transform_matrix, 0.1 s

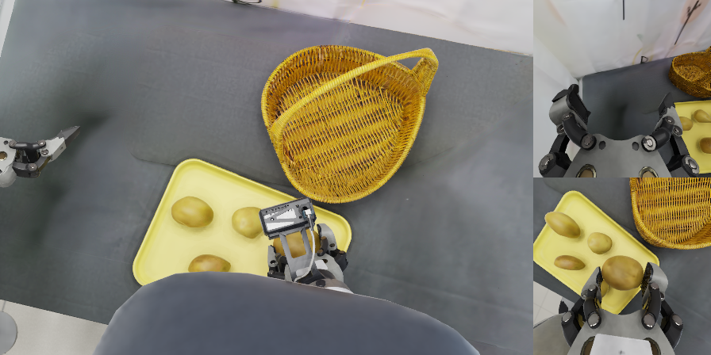R 260 -17 89, 50 31 -81, 49 -87 -3, 72. L 350 357 229, 93 -23 -28, -24 -97 0, 121. Camera 191 13 1034, 16 4 -99, 23 -97 0
right matrix: 0.714 0.494 0.496 0.260 0.388 -0.869 0.306 -0.017 0.582 -0.026 -0.813 0.089; gripper: 0.072
left matrix: 0.275 -0.241 0.931 0.350 -0.069 -0.971 -0.230 0.357 0.959 -0.001 -0.284 0.229; gripper: 0.121

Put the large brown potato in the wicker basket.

right matrix: 0.703 0.502 0.503 0.266 0.395 -0.864 0.311 -0.021 0.591 -0.020 -0.806 0.100; gripper: 0.031
